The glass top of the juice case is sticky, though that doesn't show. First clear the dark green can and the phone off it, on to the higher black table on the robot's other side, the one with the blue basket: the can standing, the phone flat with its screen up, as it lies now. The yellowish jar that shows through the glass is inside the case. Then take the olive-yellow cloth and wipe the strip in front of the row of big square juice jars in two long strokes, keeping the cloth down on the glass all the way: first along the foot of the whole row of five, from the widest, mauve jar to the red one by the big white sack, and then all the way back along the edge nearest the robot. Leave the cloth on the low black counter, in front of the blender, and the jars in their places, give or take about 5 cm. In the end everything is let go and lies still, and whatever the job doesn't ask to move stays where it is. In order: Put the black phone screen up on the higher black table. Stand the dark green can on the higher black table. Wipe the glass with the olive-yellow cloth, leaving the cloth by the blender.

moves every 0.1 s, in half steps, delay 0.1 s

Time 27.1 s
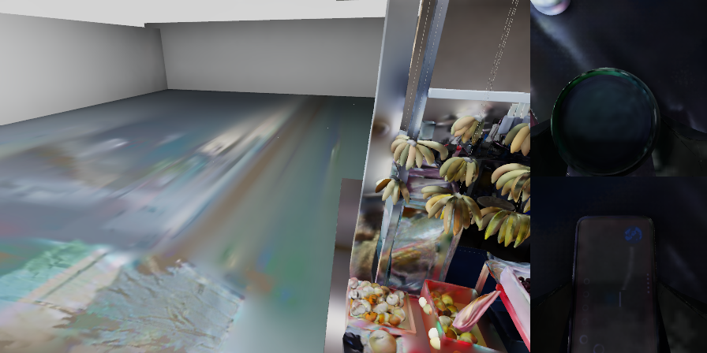C524 R999762999573545552556505417079 L999751999570545555561503421063

R498516482498502506490 L500490500
R497516484498502506490 L502490501
R498516482498502506490 L500492500
R498516482498502506490 L499490502
R498516482498502506490 L499492502
R498516482498502506490 L502490501
R498516482498502506490 L502490501
R499510487498502506490 L502494501
R497506490498502506490 L502496501
R498502493 L502500501
R498498495 L502502501
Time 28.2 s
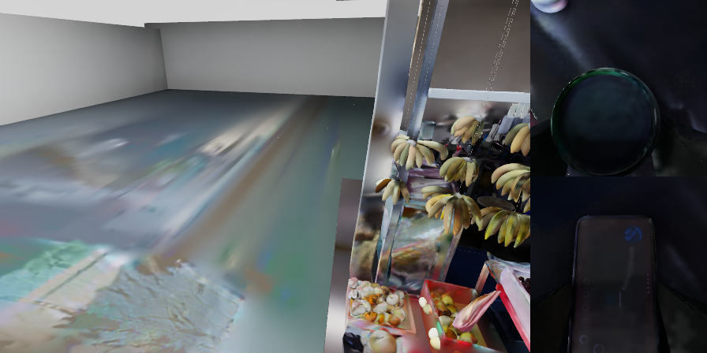C524 R999762999573545552556505417079 L999751999570545555561503421063

R498498493499504504514 L500504500500500500525
R499500491499504504509 L500506500500500500525
R499500491499504502507 L500506500500500500521
R498500493 L495524496496500505500
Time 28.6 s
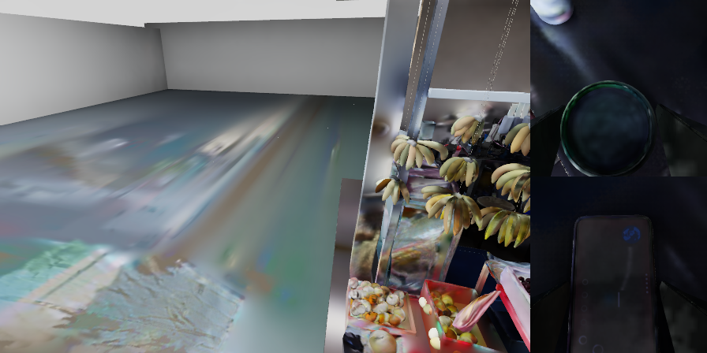C524 R999762999573546551555505417085 L999745999572541557561503421086

R497500492 L491544495493500508500
R497500492 L491552495492500510500
R497500492 L492552493492500510500
R493476489 L474526479495500509500
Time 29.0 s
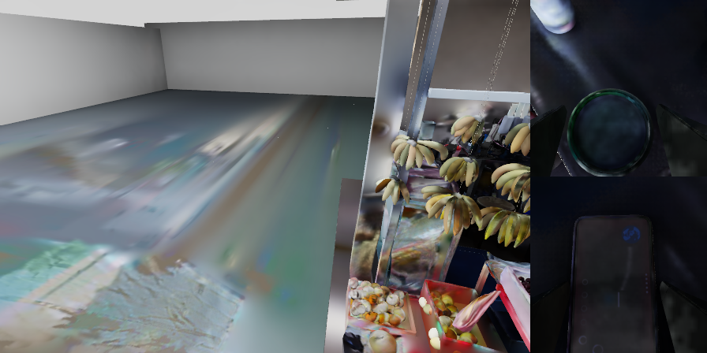C524 R999762999573546551555505417085 L999745999572541556561503421086

R488452487 L455498466495500507500
R486428482 L430466452495496507500
R489404483504500495500 L423410454501492498500
R500388489509500488500 L424394469505484493500
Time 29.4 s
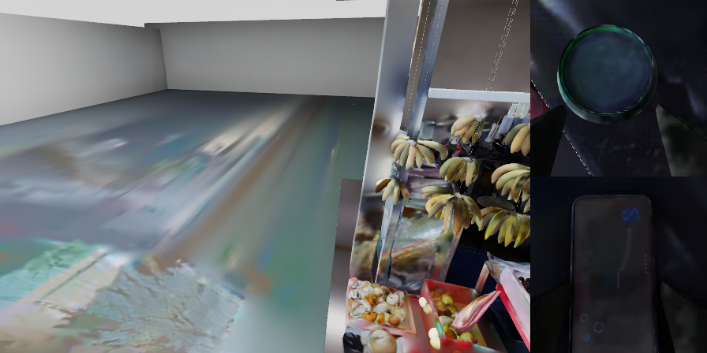C524 R999762999567557547554505416086 L999747999568549554561503421086

R515372495516500480500 L422412481502474494500
R516374497517500479500 L421452487498470499500
R512384492516500480500 L412484488494466504500
R511388487515502482500 L406492488492464505500
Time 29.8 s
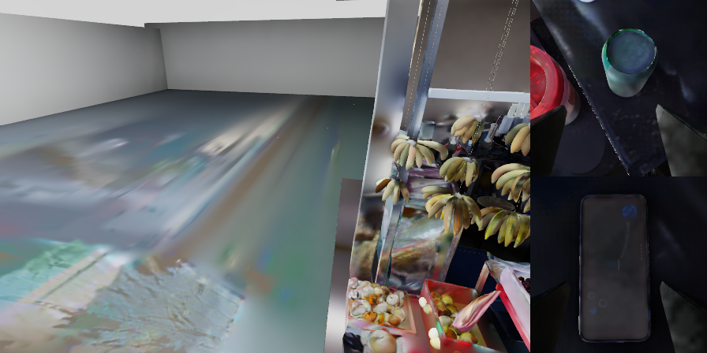C524 R999753999568557547555504416086 L999734999564546562568503427086

R512386485515502482500 L408486489494462504500
R511384487516500480500 L407476491495460502500
R511382487516500480500 L405474492495460502500
R511386489516498480500 L407476491495460502500
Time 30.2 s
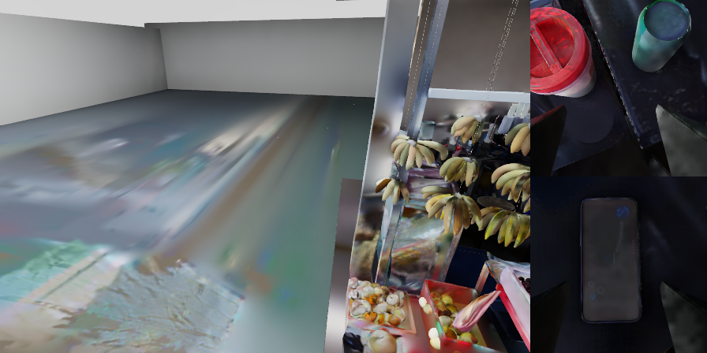C524 R999745998568557546554504416086 L999730999549551571581504441086

R517400496516498480500 L407478491496460500500
R522412504517498479500 L403480491496458500500
R521424506516500480500 L402484493494460500500
R521426506516500480500 L399482496496458500500
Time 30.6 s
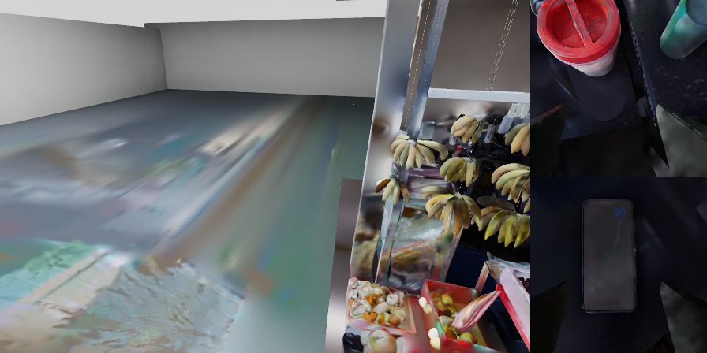C524 R999742997568557547554504416086 L999726999538553576588504453086

R521426506516500480500 L397482495496458500500
R521426506515500482500 L402482493496458500500
R519434505513500483500 L402482493496458499500
R517450506509500486500 L400482492496458499500
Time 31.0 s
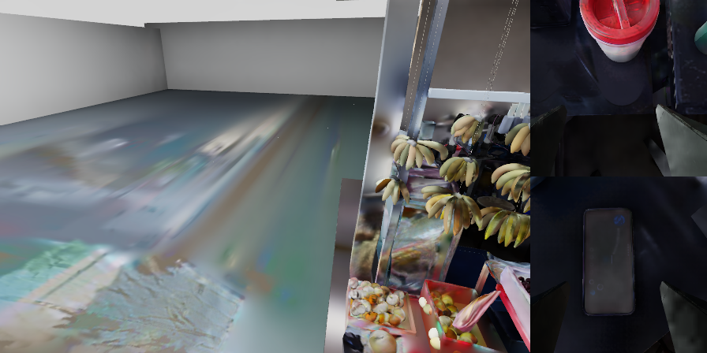C524 R999737997570552548554505416086 L999722999521556580596504472086

R512468507505500491500 L402484493496458499500
R509482505 L402484493496458499500
R506488502 L401484490496458499500
R502494501 L403486491496458499500
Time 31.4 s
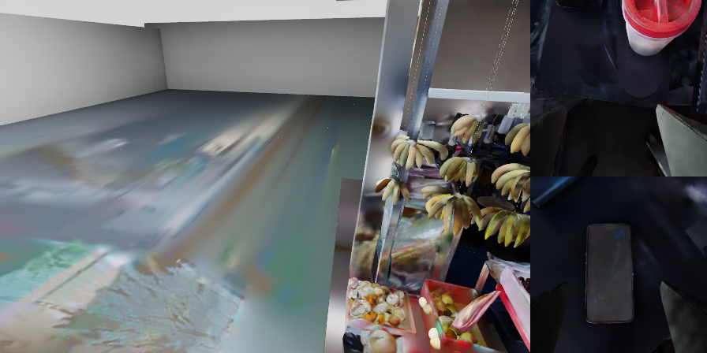C524 R999733998572549550555505416086 L999718999508559581599504487086

L405486490497458497500
L404486489497458497500
L407486491497460497500
L405486490499460497500
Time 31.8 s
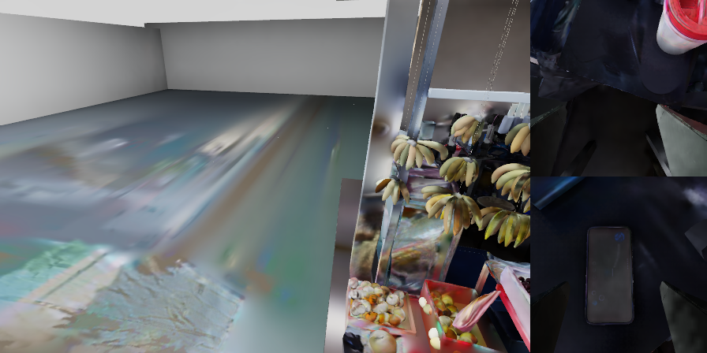C524 R999733998572548550555505416086 L999714999491562578600504508086

L405486490499460497500
L408486489499460497500
L408486489499460497500
L408486489499460497500
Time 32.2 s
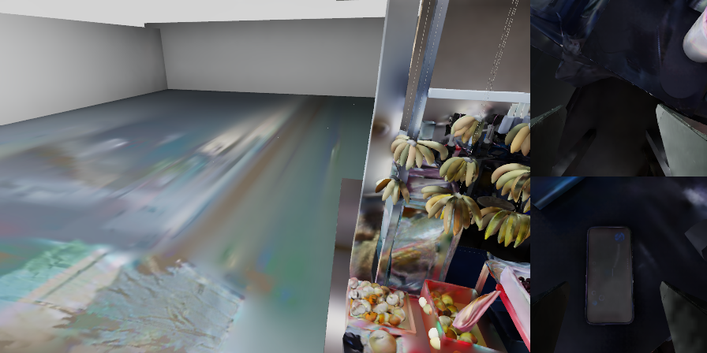C524 R999733998572548550555505416086 L994712999479565573597504524086

L411482492499460497500
L411480492501460496500
L412478495502460494500
L415476493504462495500
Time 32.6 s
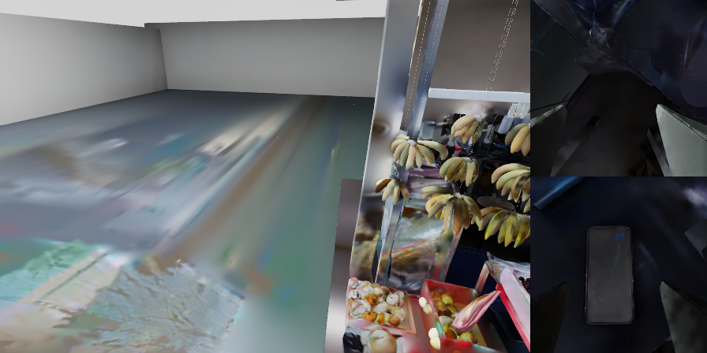C524 R999733998572548550555505416086 L979711999466568565590505542086

L415476493503462497500
L416478491501464496500
L416480491501464496500
L416482490501464496500
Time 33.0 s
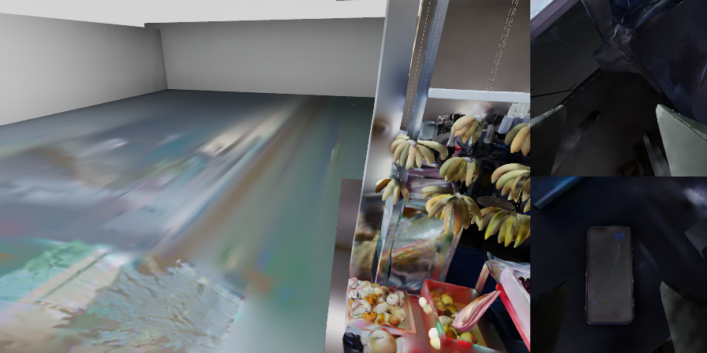C524 R999733998572548550555505416086 L963708998454569555579504561086

L417486488500464494500
L420488487498466493500
L420488485498466493500
L420488485498466493500
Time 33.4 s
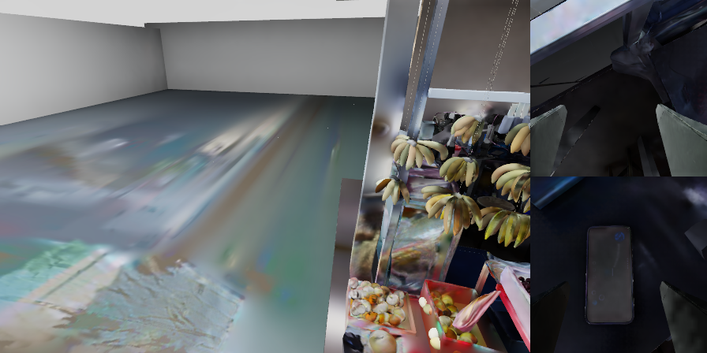C524 R999733998572548550555505416086 L949707996446572544565503575086

L421488483500468494500
L422490481500468494500
L421490477498468495500
L424490475498470495500
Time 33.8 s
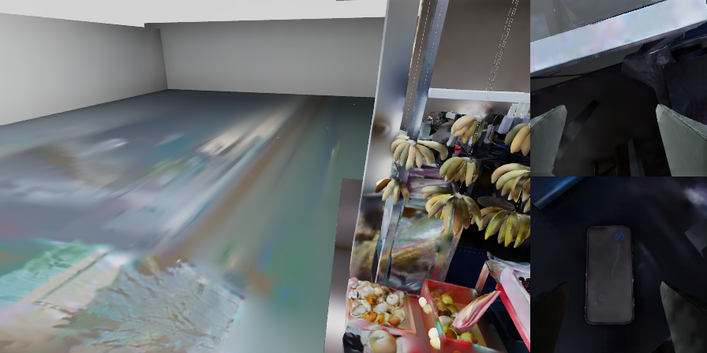C524 R999733998572548550555505416086 L937706993441574534551502586086

L424490474498470495500
L424494469496470494500
L427494468494470493500
L429498462494470493500
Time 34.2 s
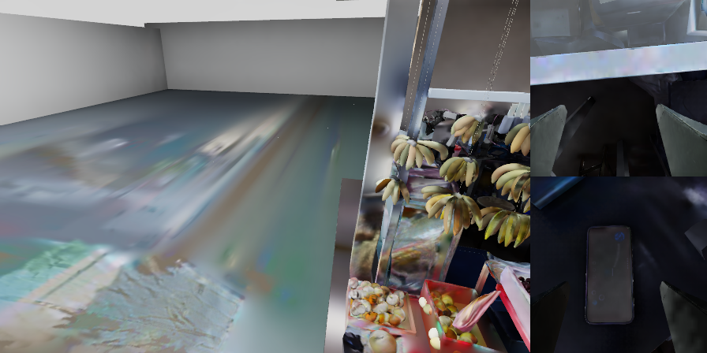C524 R999733998572548550555505416086 L923703988438575523534500594086

L430500459494470493500
L433502456492472493500
L437502452493472491500
L439502447495470492500
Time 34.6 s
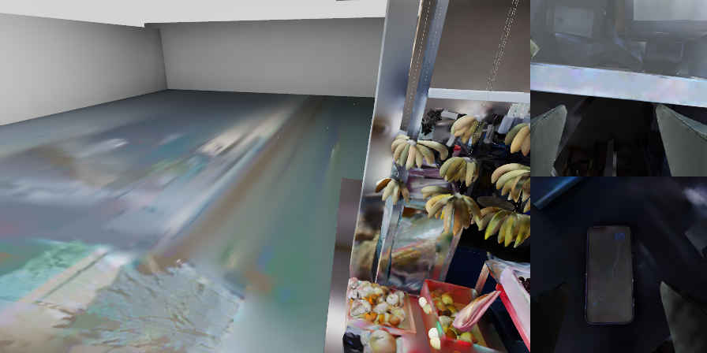C524 R999733998572548550555505416086 L912702981437577510515499599086

L443502446495472492500
L445502443495470490500
L445502441495470490500
L447502442495472490500
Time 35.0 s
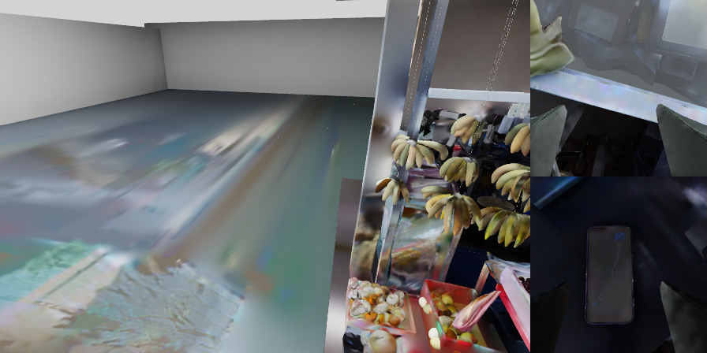C524 R999733998572548550555505416086 L902701971440580498497499600086

L448502440497472490500
L447502437497470490500
L451502438497472490500
L451502437498472489500
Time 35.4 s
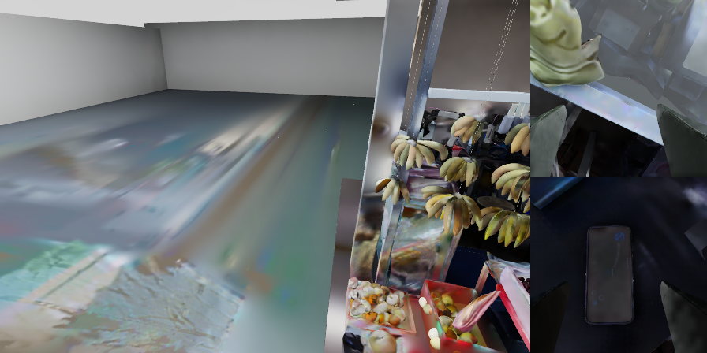C524 R999733998572548550555505416086 L892700958444582487475499597086

L450502434498472489500
L452504435500472489500
L451504437500472489500
L454504435500472489500
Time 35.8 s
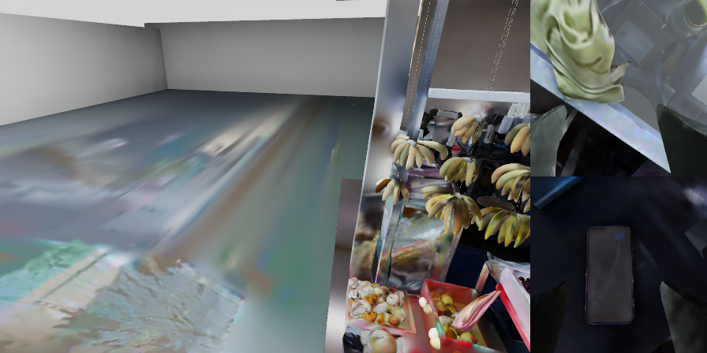C524 R999733998572548550555505416086 L885699948450584479460499592086

L454504440500474489500
L469506458501482492500
L472508466501484492500
L475506469501486492500
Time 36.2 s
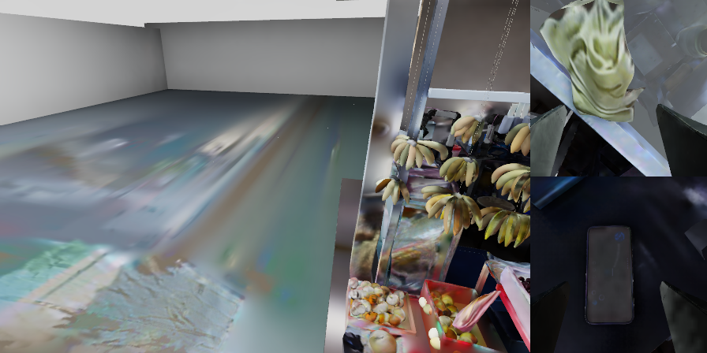C524 R999733998572548550555505416086 L878698939455585473447499585086

L473508469501486492500
L478510473500488494500
L483510478498490493500
L484508481498492493500
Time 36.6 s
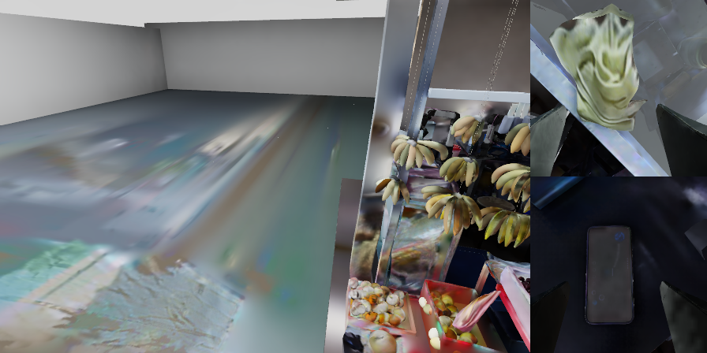C524 R999733998572548550555505416086 L875698934459586471441499581086

L484508481498492493500
L484510481500492494500
L486510482500492494500
L487510484500492494500
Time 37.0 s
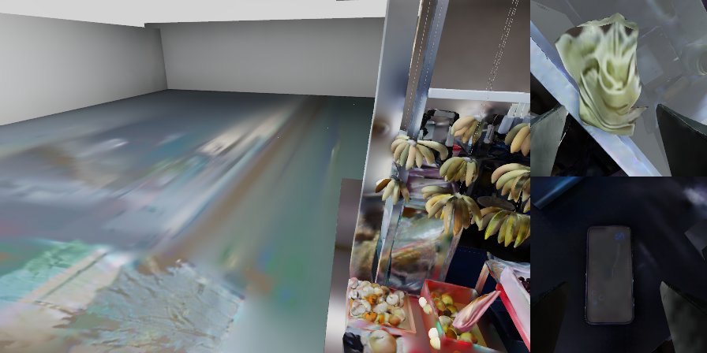C524 R999733998572548550555505416086 L873697932460587470438499578086

L491512490498494493500
L493512495498496493500
L493512495500496494500
L493512495
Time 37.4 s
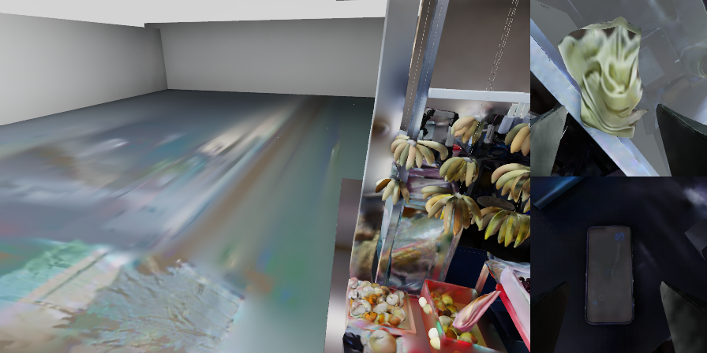C524 R999733998572548550555505416086 L872697931461587469437500578086

L495512496
L496510499
L498506499
hold
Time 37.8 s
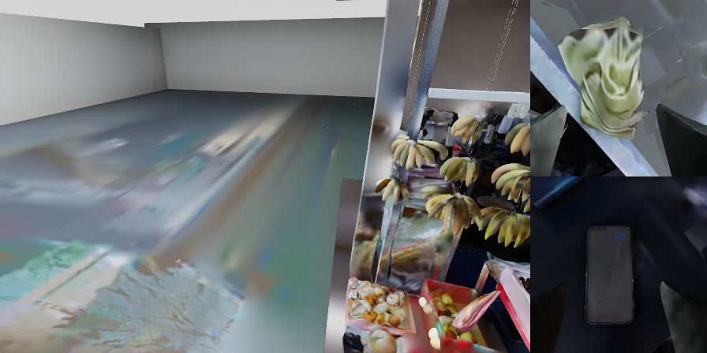C524 R999733998572548550555505416086 L872698930464588469436501577086

hold
hold
hold
L503526508494500498500
L506554517489498494500
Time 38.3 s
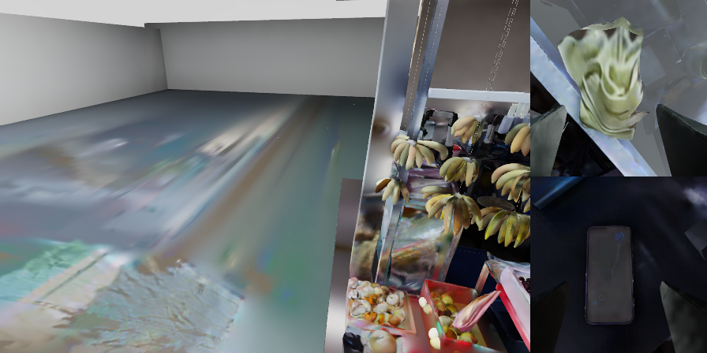C524 R999733998572548550555505416086 L871699930464588469436501576086

L511582521486496491500
L513592522487496489500
L511572511488496491500
L509570504489496494500
